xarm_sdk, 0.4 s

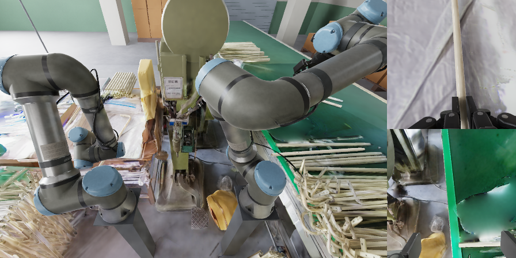R 376 -537 506, 50 -2 -86, -1 -100 2, 88. L 397 493 24, 53 -8 -85, -14 -99 0, 11. Camera -334 2 830, 74 -4 -67, -3 -100 2
right.set_servo_cartesian([376.0, -536.9, 506.5, 178.8, -30.2, 0.0])
right.set_gripper_position(850)
left.set_servo_cartesian([397.5, 493.2, 24.3, 179.8, -32.1, -8.0])
left.set_gripper_position(111)

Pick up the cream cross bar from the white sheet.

left.set_servo_cartesian([397.4, 493.2, 23.9, 179.8, -32.1, -8.0])
left.set_gripper_position(219)
